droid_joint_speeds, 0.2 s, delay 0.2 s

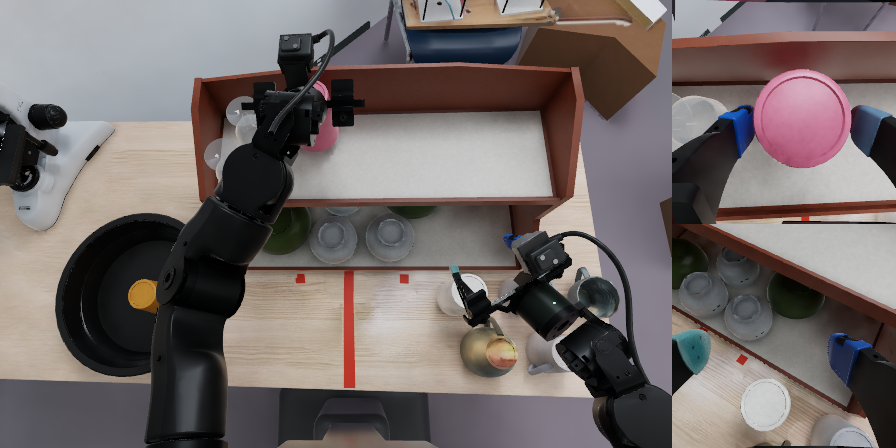R joints -37 65 16 119 53 13 -13, 273 -189 247, 70 39 -60, 48 -87 0, 87. L joints -81 -5 49 47 -44 23 66, 502 66 314, 57 -2 -82, -2 -100 1, 64. Camera 150 -3 850, 28 5 -96, 0 -100 -6

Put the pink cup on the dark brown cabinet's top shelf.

[0.00, 0.00, 0.00, 0.00, 0.00, 0.00, 0.00, 0.05, 0.05, 0.00, 0.00, -0.02, 0.00, -0.01, -0.07, 0.75]
